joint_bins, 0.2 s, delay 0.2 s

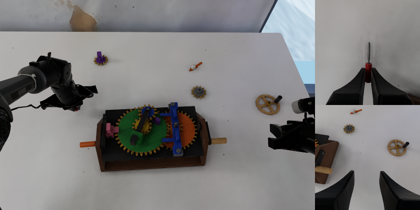R joints -26 52 -35 36 50 -56, 237 -313 197, 65 14 -74, 20 -98 -1, 39. L joints -9 113 -73 6 47 -34, 392 254 42, 14 8 -99, 37 -93 -2, 9. Camera 2 4 683, 52 -3 -85, -2 -100 2

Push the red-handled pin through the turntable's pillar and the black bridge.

128 128 128 128 128 128 102 128 128 128 128 128 128 0
